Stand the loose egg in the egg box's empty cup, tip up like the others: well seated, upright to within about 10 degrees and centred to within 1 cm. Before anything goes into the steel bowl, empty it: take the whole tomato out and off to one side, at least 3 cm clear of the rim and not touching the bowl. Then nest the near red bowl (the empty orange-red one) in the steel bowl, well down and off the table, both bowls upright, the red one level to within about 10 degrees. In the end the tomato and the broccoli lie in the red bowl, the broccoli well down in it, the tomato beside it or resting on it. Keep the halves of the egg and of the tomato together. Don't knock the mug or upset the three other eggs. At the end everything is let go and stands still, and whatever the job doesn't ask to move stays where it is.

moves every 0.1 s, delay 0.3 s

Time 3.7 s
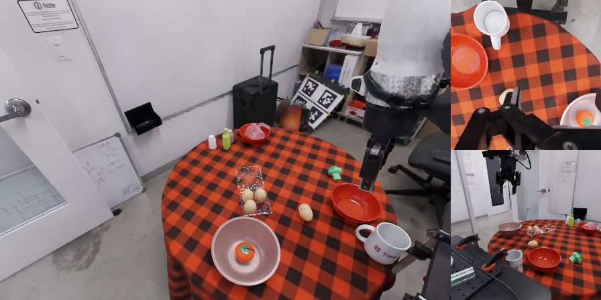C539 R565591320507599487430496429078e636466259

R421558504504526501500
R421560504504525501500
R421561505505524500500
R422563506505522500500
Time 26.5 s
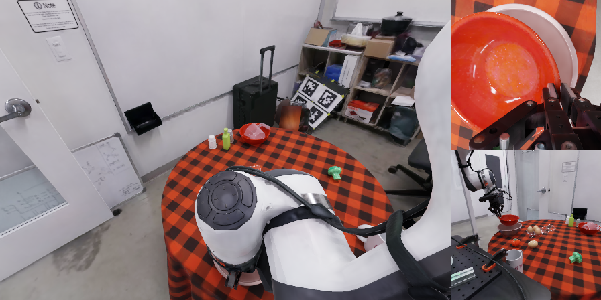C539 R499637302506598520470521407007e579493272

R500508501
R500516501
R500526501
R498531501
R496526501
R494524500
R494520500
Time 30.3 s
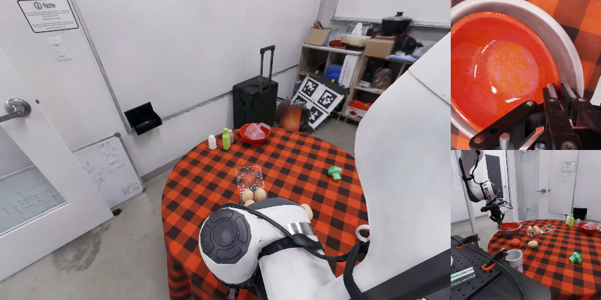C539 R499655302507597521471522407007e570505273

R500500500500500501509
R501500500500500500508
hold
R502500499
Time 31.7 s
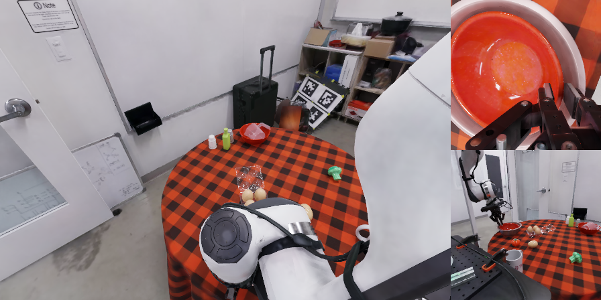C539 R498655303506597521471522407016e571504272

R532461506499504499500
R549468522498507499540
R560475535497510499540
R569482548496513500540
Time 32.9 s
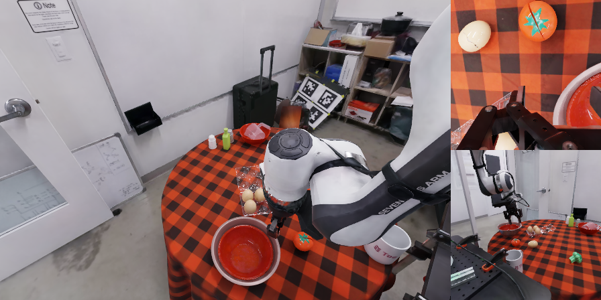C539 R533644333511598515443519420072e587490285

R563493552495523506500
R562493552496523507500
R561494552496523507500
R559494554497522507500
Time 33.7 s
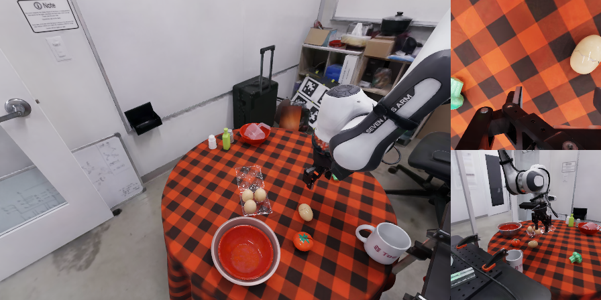C539 R576643371508600504408509461074e605489304

R552507558496515506500
R544511552496512505500
R538514547497509505500
R523522535497506504500
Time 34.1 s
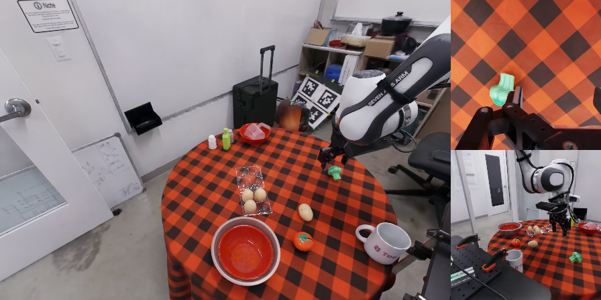C539 R595642388504600503402504481074e613491311

R512528524497503504500
R501529513497501504500
R495528507497500504500
R493519505498499503500
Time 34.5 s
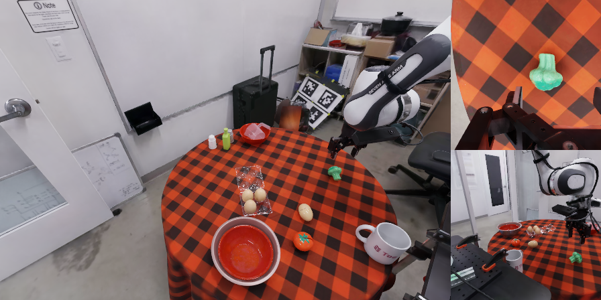C539 R606645399503600502401503490074e618496318

R494510505499499503500
R495504505500499503500
R496501504500499503500
R496500504500499503500
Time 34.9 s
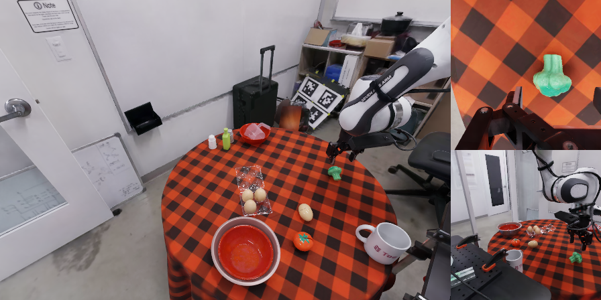C539 R607653401503600500400503491074e618502322

R496500503500499503500
R496500503500499503500
R496500503500499503500
R496500503500499503500
R496500503500499503500
R497500503500499503500
R499501502
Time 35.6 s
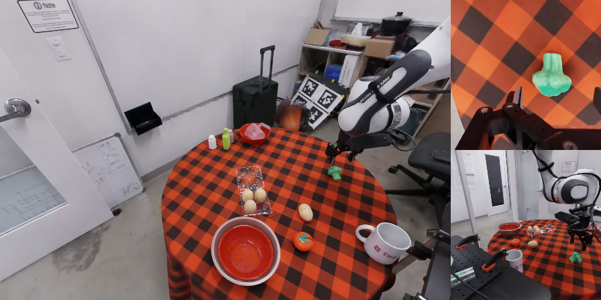C539 R607653401502600500400502491074e618503323

hold
hold
hold
hold
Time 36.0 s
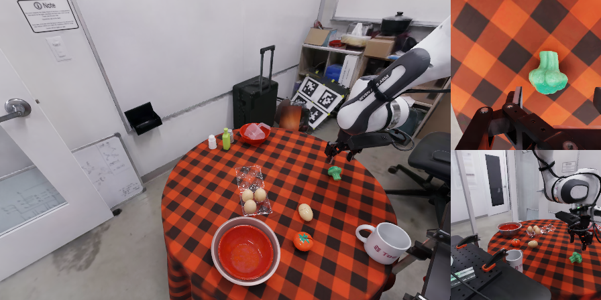C539 R606652402500600500401500490074e618503323

hold
hold
hold
hold
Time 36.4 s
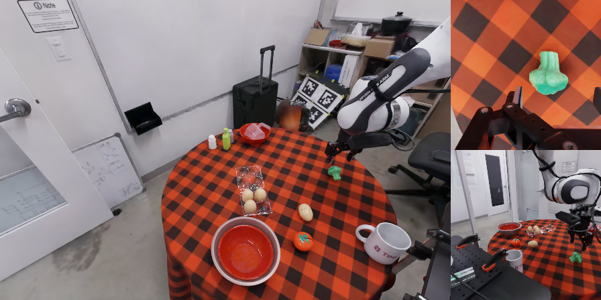C539 R606653402500600500401500490074e618503323

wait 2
R500509501500501500500
R500518501
R500530502500503500500
R501538503500503500500
R501538504500503500500
R501535506500503500500
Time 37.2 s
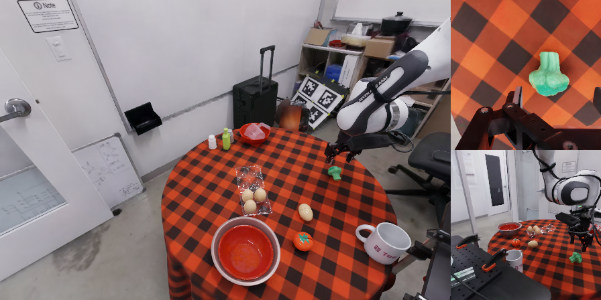C539 R606656402499600500400499491074e618506325

R500527506500503500500
R499520506500503500500
R498511505
R498504504
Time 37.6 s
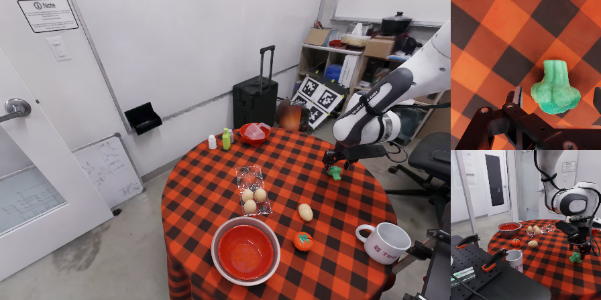C539 R607666401499600499400499492074e617512328

R498500503501502500460
R499499502501502499460
R499499501501502499460
R500499501500502499460
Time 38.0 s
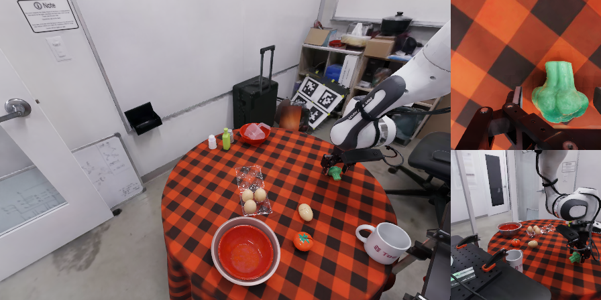C539 R606670403499600499400499493071e617516330

R500499501500502499460
R500499500500502499460
R500499500500502499460
hold
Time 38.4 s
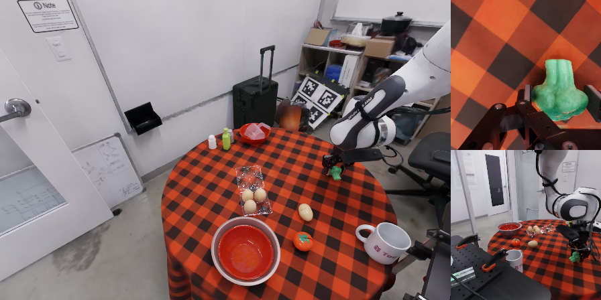C539 R606669403499600500400499493056e617516330

hold
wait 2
R500490500
R500480500
R492463493
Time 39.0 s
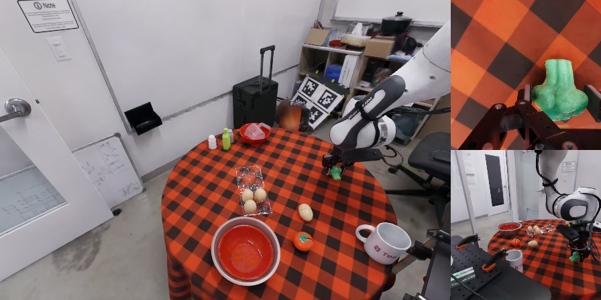C539 R606669403499600500400499494056e617516330

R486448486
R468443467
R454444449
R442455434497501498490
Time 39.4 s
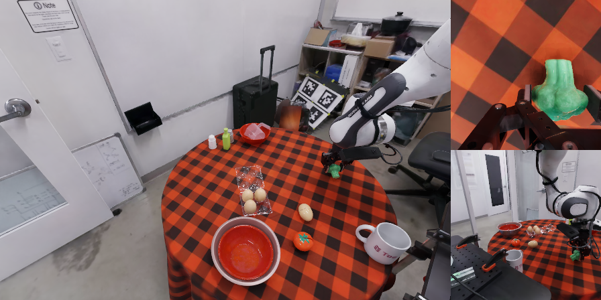C539 R604665405498600502400498495056e616512328

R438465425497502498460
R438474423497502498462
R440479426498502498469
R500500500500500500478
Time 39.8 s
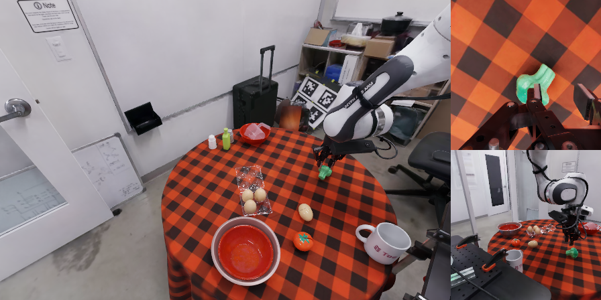C539 R588654396498600502400498495034e610504320

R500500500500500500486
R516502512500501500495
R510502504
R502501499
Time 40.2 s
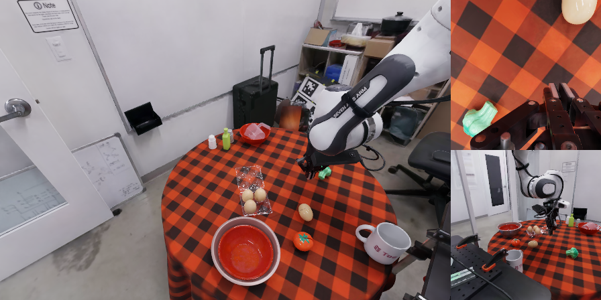C539 R570650383498600500400498497000e602498312

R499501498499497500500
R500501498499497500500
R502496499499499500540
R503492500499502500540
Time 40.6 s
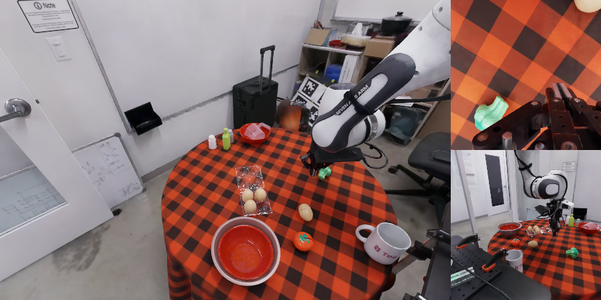C539 R573650384498600500400498499000e604499313

R512490508499509500540
R521489514499516499540
R530490521499526499540
R535492524498533499540
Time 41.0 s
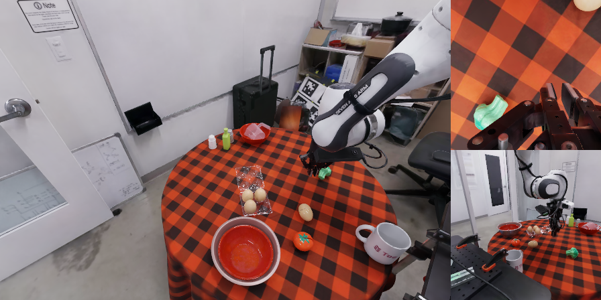C539 R573650385498600501400498500015e604499314

R536496525497537499538
R536499525497538499530
R533504525497534499522
R531507524497530499514
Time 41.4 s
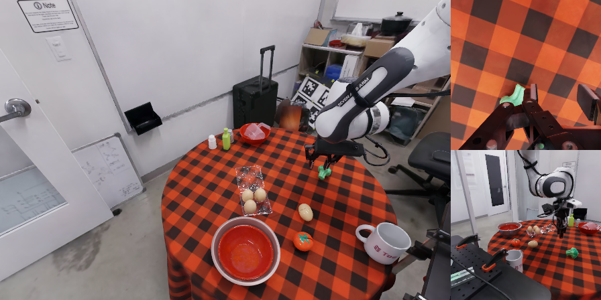C539 R581648392498600502403498526048e605499314

R525511520497521500505
R522513517497514500500
R514516510497507500500
R508518505497504500500
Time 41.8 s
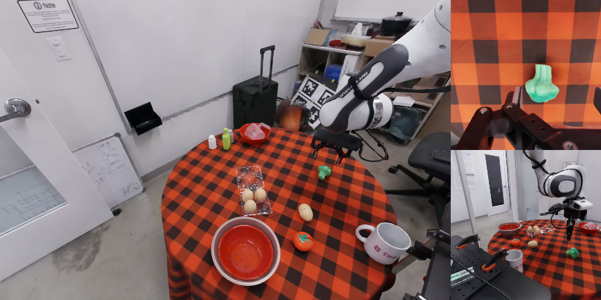C539 R591648400499600503417498556075e605501317

R503514501497502500500
R500509499497501500500
R499504499
R499501498
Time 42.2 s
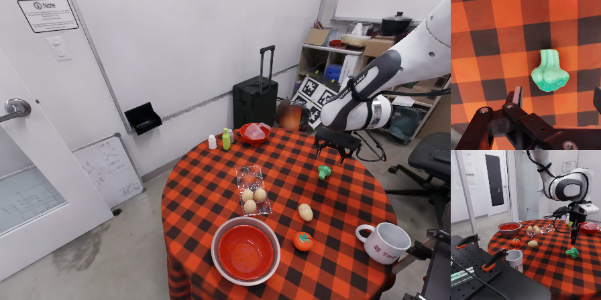C539 R596652404500600502422499563075e606505320

R499500497
R499500496
R500500496
R500500496497501501500
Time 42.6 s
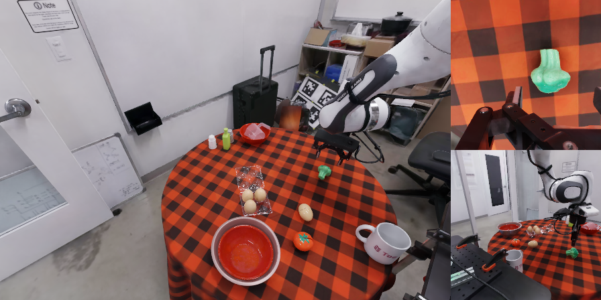C539 R595653405500600502422499563075e605507321

R500500497
R500500498
R500500498
R500500498
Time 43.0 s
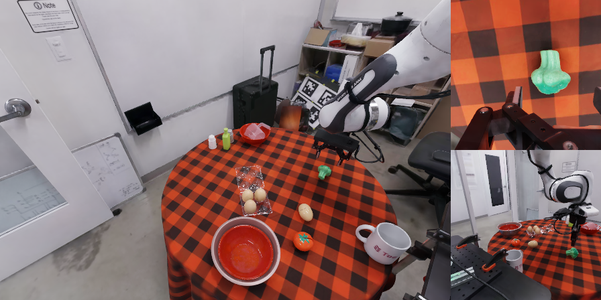C539 R595653404500600501423499563075e605507321

R501500498
R501500498
hold
hold
hold
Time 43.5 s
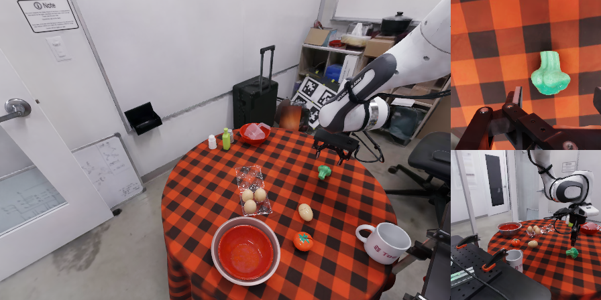C539 R595653404500600501423500563075e606507321

hold
hold
hold
hold
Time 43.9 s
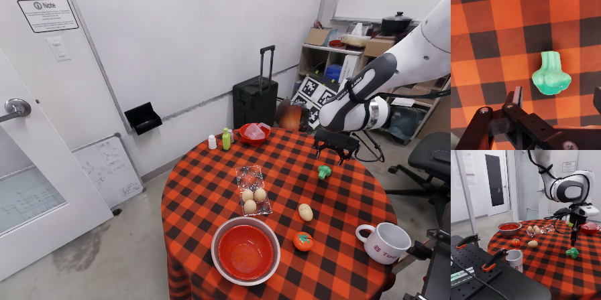C539 R595653404500600500423500564075e606507321

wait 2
R500509500
R500519501500499500500
R500531502500498500500
R500539504501497499500
R501540507502496499500
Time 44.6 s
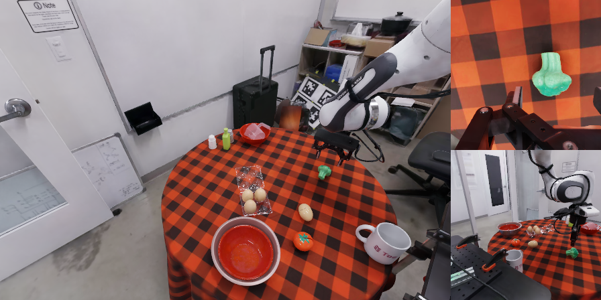C539 R595654403499600499423500564075e606508321

R501538509503496500500
R500530510503496500500
R500523510503496500500
R500514510504496500500
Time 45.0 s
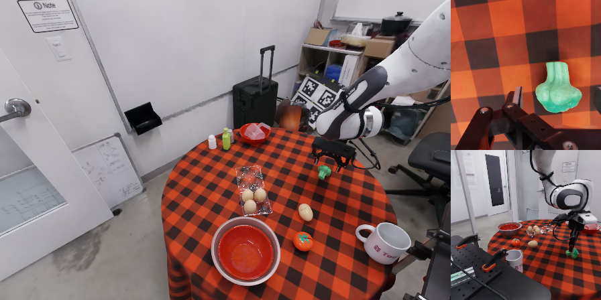C539 R595663402500600497423502564075e605514324

R500507509504496500500
R500503508504497500460
R501501507503497501460
R501501507503497501460
